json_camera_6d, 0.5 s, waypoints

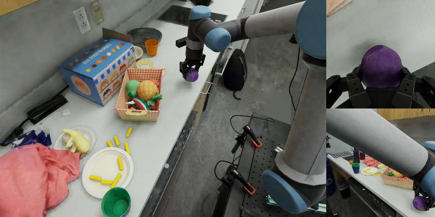R 136 -172 874, 0 63 77, 83 -43 35, 60. Camera 631, 0 -63 -77
{"arm": {"position": [0.136, -0.172, 0.874], "rotation": [-0.553, -0.644, 0.529, 0.833, -0.428, 0.350], "gripper": 0.060}}

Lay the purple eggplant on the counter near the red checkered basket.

{"arm": {"position": [0.139, -0.153, 0.899], "rotation": [-0.553, -0.642, 0.531, 0.833, -0.429, 0.349], "gripper": 0.020}}
